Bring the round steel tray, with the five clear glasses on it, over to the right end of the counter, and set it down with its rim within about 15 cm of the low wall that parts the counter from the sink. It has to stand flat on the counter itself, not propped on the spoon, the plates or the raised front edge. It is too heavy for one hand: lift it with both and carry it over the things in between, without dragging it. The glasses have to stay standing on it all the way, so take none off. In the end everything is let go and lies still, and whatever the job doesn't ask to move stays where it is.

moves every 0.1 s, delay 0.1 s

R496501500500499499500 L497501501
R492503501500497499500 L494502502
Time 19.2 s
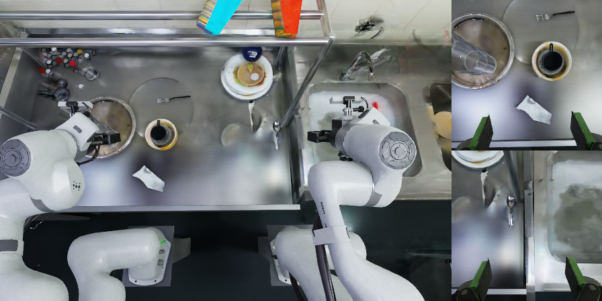C572 R573685326500588547600498504087e562641176 L392686323500587549600498504088e413642174

R482506502501494498500 L487505504499502499500
R472508503502490497500 L480508507499503499500
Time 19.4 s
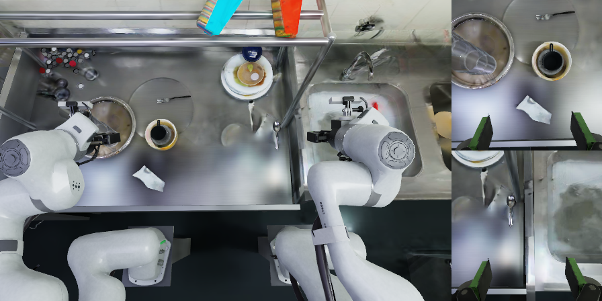C572 R572686326500588547600497505087e562641176 L392686323500587549600497504088e413642174

R460511505503486495460 L471510511498504498460
R453513506504483495460 L466511514498504499460
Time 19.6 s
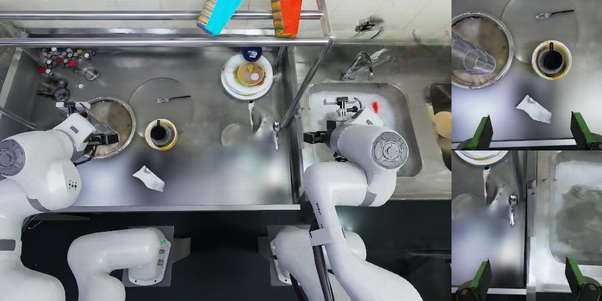C572 R568688327500588547599495511086e564641176 L389688324503587548600495502087e411641175

R457511504504484495460 L467509514498504500460
R456511504504484495460 L465508515497504501460
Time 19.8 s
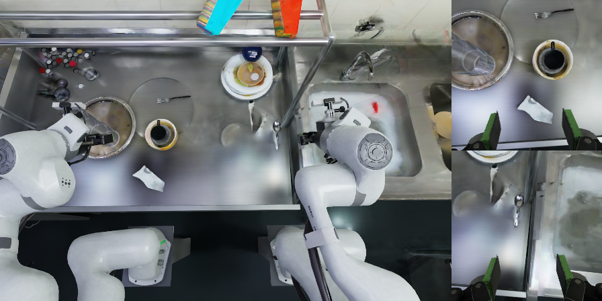C572 R561690328499588548598491518052e566641177 L385690325506588548600493500057e410639178

R456511503504483495476 L462507516497504501473
R452512504504482495481 L460507517497504501482
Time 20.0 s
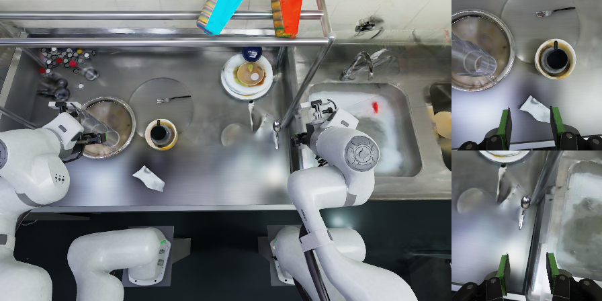C572 R555692328498587550596488525032e569641177 L381692326508588547600492499036e409636181

R464509503503487497500 L468504515498504501493
R463510504503486497500 L468505516498504501500
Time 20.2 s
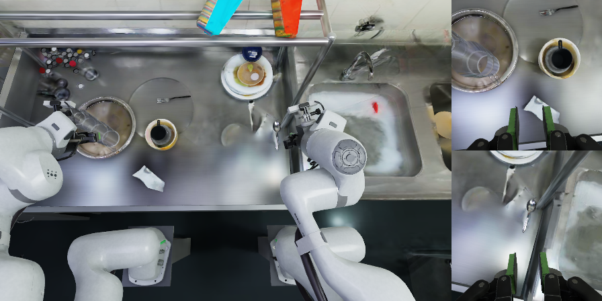C572 R550693328497586551594486531028e570641177 L377693327509588546600491498030e407634183

R460511505503485497500 L468506517498505501500
R454513507503483496500 L465507518497505501500
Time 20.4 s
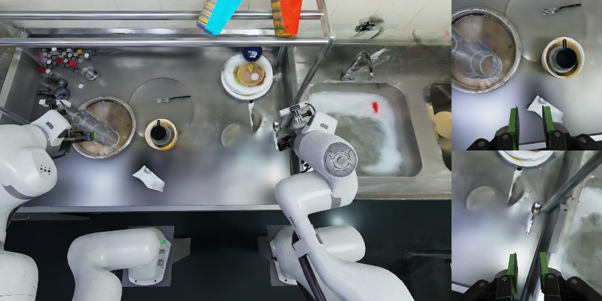C572 R545695329495585552591483537028e573641178 L373695328511589545599489496029e405631187

R462511505502487497500 L472505515498504501500
R461512506501486496500 L470506516497504501500
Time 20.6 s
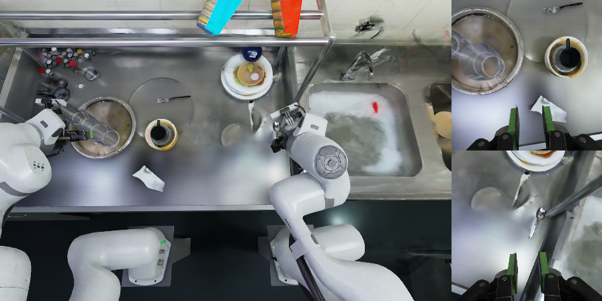C572 R539697329493585553588480544028e574639180 L368696330513589544599488494029e403628190

R459513506502485496500 L468506517498505501500
R453514507502483495500 L464507517498505500500
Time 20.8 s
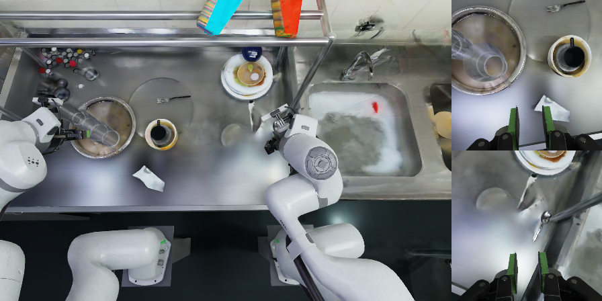C572 R535698329492584553585478547028e575638182 L366697331514589543599488493029e401627193

R463512505501487497500 L471505515498504501500
R461513505501487496500 L471506516498504500500
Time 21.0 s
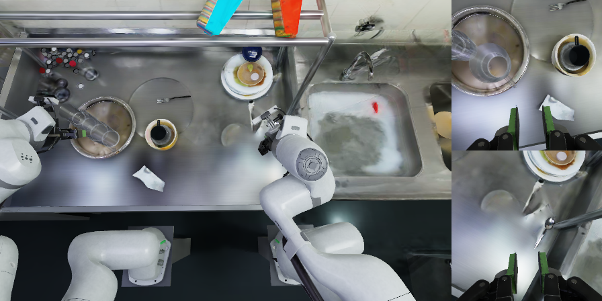C572 R528700330490584554580475554028e576635185 L360699332516590541599487491029e399625197

R459512507502485496500 L471506517498505500500
R453513507502483495500 L467507519498506499500
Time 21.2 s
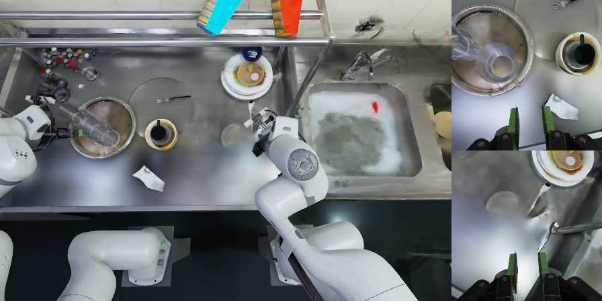C572 R523702330489584554576473558028e576632188 L356700333516590540599487490029e396623200

R463510506501487496500 L474504516498504498500
R461511507501486495500 L474505517498504498500
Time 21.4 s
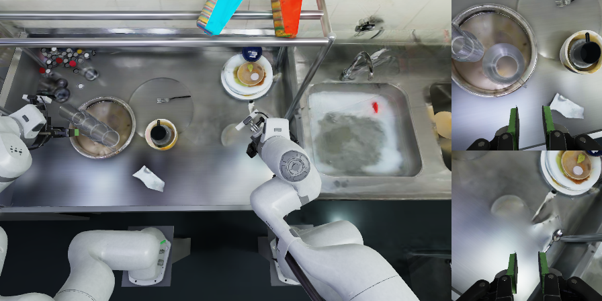C572 R518704331487583554572471562028e576630191 L353702334517590540598487488029e395622203

R459509509502485495500 L473506517497505497500
R452509510503483494500 L469507517497506497500
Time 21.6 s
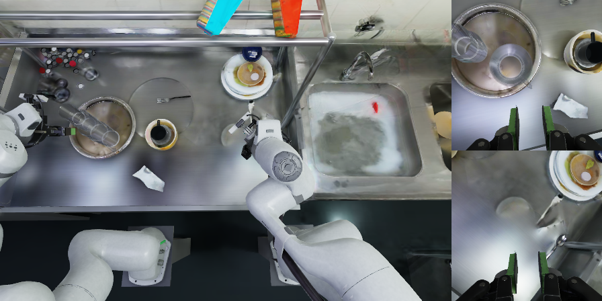C572 R513706331485583554567468567028e575627195 L348703336518590539598486487029e392621208

R462507509502487495500 L476504514497504498500
R460508509502486494500 L474505515497504498500
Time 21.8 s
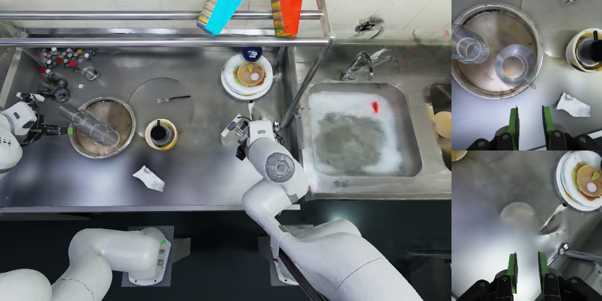C572 R508708331483583554562467571028e574625198 L345705337520590538598484485029e391620212

R457509510502485494500 L473505516497505498500
R451510511503483493500 L469507517498506497500
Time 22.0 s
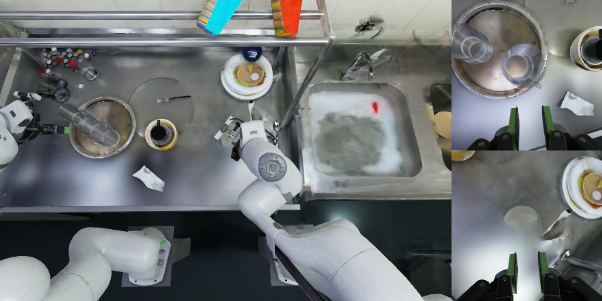C572 R503709331482583554557464574028e572623202 L341706338521591536597483484029e390619217

R461508510502487495500 L474504514498504498500
R459509510501486495500 L472505515497504498500
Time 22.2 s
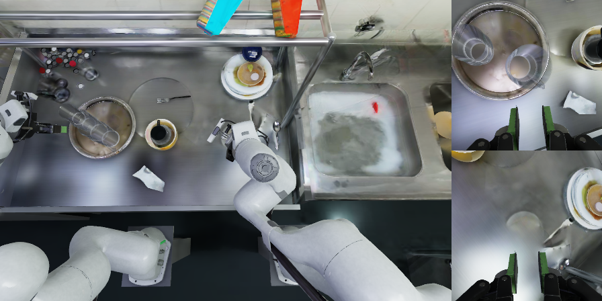C572 R496711332481582553550461578028e569620207 L336708340524590535596481482029e389618223

R457510511502485494500 L472505516497505498500
R451511511503483494500 L467507517497506498500
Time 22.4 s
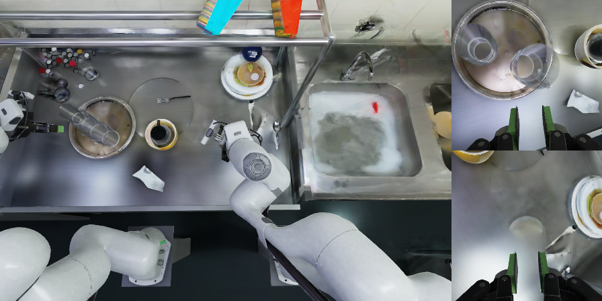C572 R493713333480582553546460580028e567619211 L334709341526590534596480481029e389617228

R460508509502487495500 L472505514497504500500
R459510511502486495500 L470506515496504501500
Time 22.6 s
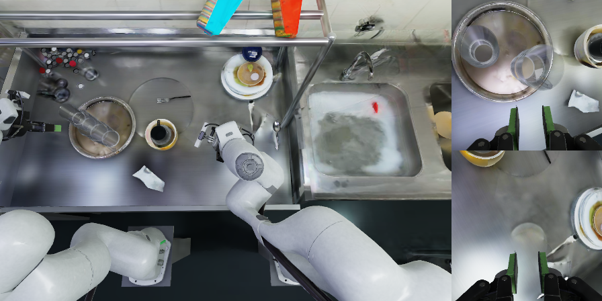C572 R485715332477582552537458583028e564617216 L329711342529590534595477478029e390617238

R458510513502485494500 L470506517496505501500
R453511514503483494500 L465508517496506500500
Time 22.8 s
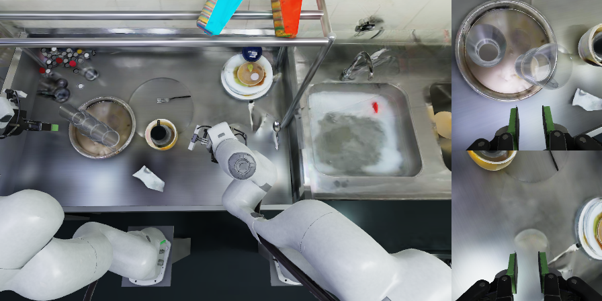C572 R481716332476583551532457584028e562616219 L327711343530589533595476478029e392617245

R464508514503487495500 L469508513495505502500
R462510515503487495500 L466512513494504502500
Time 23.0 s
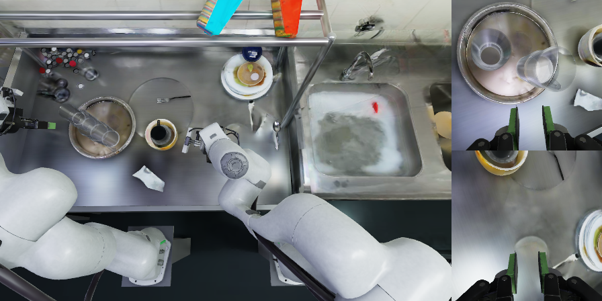C572 R474718333475583550523455586028e558615225 L322712345532589531594475475029e395619258

R460510515503486495500 L467513515495505500500
R453511515504484494500 L464512516497505498500
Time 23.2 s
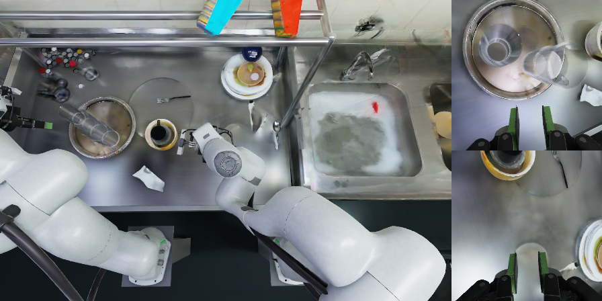C572 R469720334474583550516453587028e555615229 L318714347532591528594475475029e395622268

R462508513502487496500 L471508512498504498500
R460509513502487497500 L470509512498504498500
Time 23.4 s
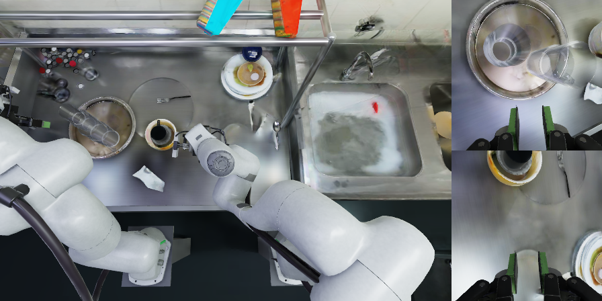C572 R464722334473583549508451587028e552615234 L313716348533591526593474474029e393626275

R457510513502487497500 L471508515499505498500
R451512514503484495500 L470508518499506498500
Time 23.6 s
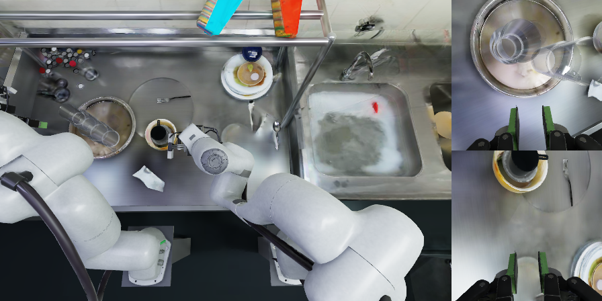C572 R459723335472583548501450587028e550615239 L310718349534591525592473473029e390629279

R461509512502489497500 L475506515499505498500
R458510513501489498500 L477509517499504498500
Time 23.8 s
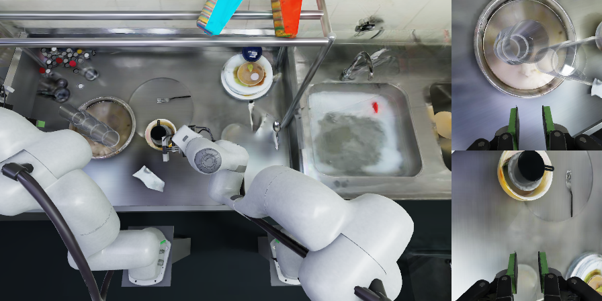C572 R453725335470583547492449586028e548616244 L306719351535591523591472471029e387633283

R457511513502488497500 L479511520500504498500
R452512513502487495500 L478512523500504498500
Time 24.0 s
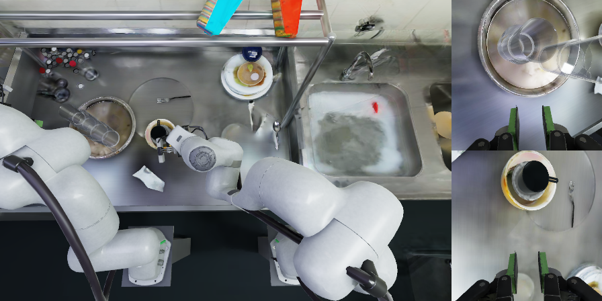C572 R448727336468583546486448584028e546617250 L303721352536591522591471471029e384636286

R462509511501491497500 L483508518500504498500
R459510511501490497500 L485510519500503499500
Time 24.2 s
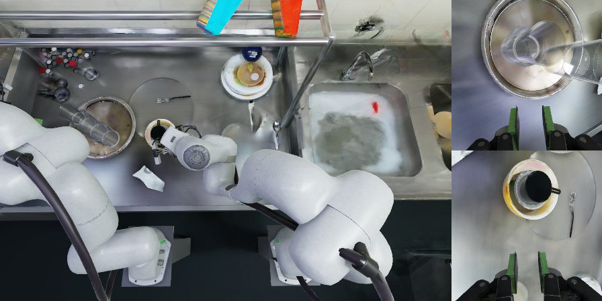C572 R444728337468583545481448583028e545618254 L301722354537590521591470470029e382639288

R456511511502488496500 L487511522500503499500
R450513510503485494500 L488512526501503498500
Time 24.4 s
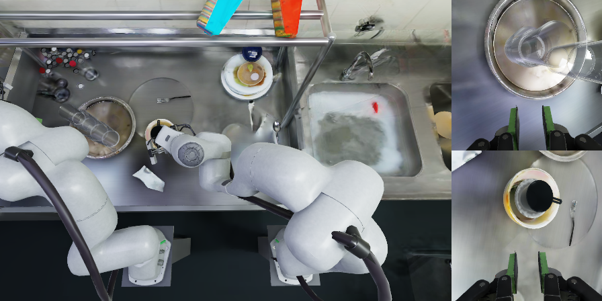C572 R439730337467584543476448582028e543619259 L299725356537591520590470469029e379642290

R459510509503488495500 L491508521
R456511509503487495500 L492510523
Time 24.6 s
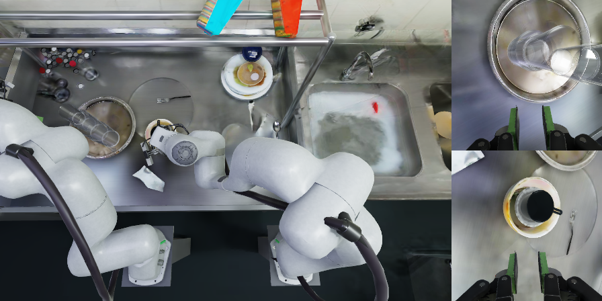C572 R432732338466584541468448579028e541622265 L298727360538590520590470467029e377645291

R455512510503486495500 L494511525
R450513511504484494500 L497512530
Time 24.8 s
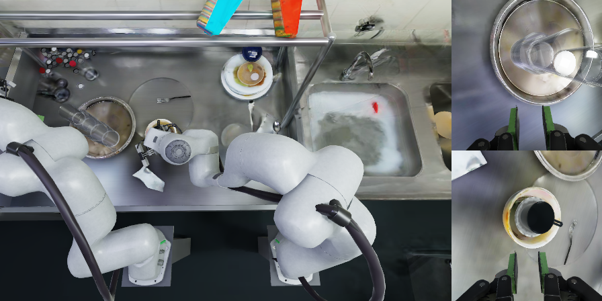C572 R427734338465585540463448577028e539624269 L297729362538590520589470466029e375648293

R460510510503488495500 L498508525
R457512511503487495500 L497510525
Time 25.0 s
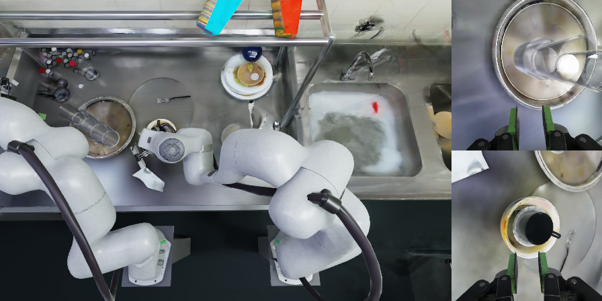C572 R423735338465585539457448574028e537626272 L297731365538590519589470466029e374650294

R455513511504485495500 L497511527
R449513512505483494500 L497513530
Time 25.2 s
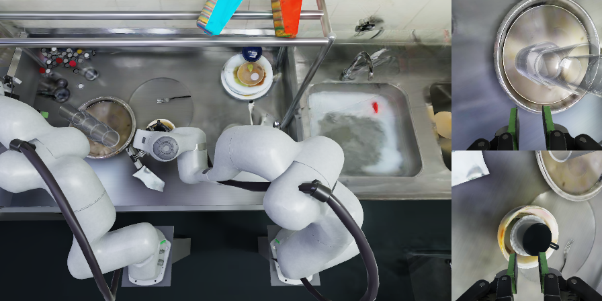C572 R418737339464586537452449571028e534629276 L298733368538590519589469466029e373652295

R459510510504488495500 L496510524
R456512510503487495500 L496512523
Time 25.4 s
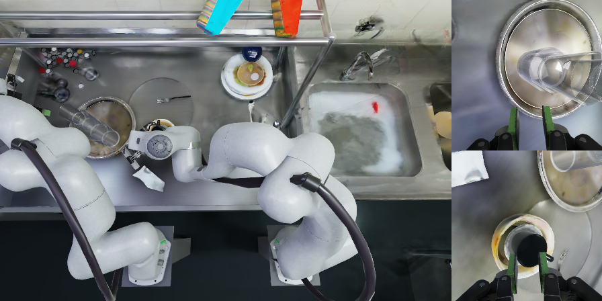C572 R411739340464586536444449565028e531634280 L298736372539590519589469466029e371656296

R454512511504486495500 L495514523
R450513511504484495500 L496516526
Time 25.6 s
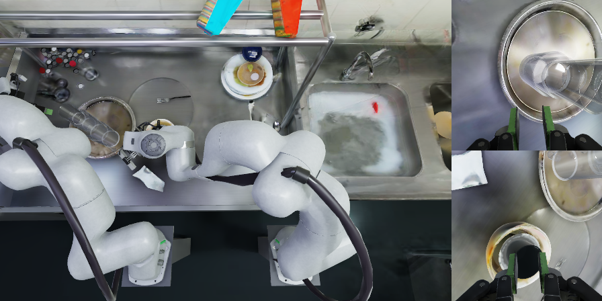C572 R407741340464587535440450563028e528636283 L298737374539590519589469466029e370658297

R447517513504484495500 L496521526
R446522514504485495500 L495525526
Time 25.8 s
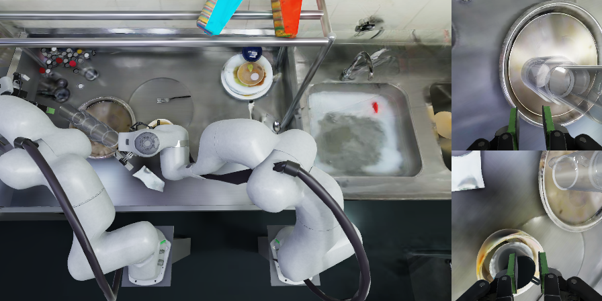C572 R401742341463587533434451557028e525641285 L298740376539590519588468466029e369660298

R450522515503487495500 L494524523
R453526517503489496500 L494526520
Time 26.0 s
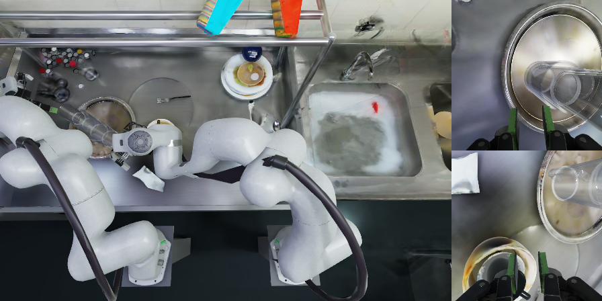C572 R395746342463587532429452551028e521646288 L298744379540590518588468466029e368663299

R456529520503490497500 L494528518
R463525519502492498500 L495524516
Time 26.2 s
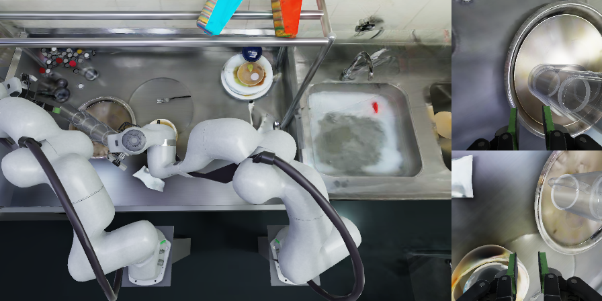C572 R390749343464588530425453547028e517652291 L298749380539590518588468466029e367667299

R469526520502494498500 L495522514
R475525520502496499500 L496519513
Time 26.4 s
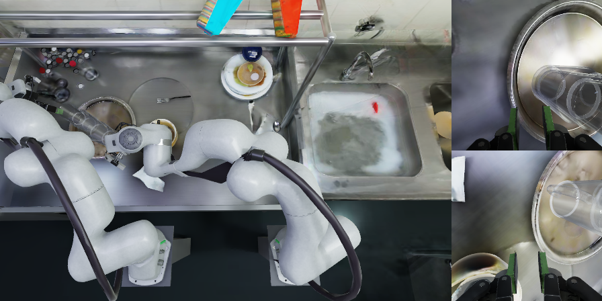C572 R384755345463588529422454543028e513660293 L298754382539590518588468466029e366670300

R478522519502498499500 L496516512
R482516516 L496511511
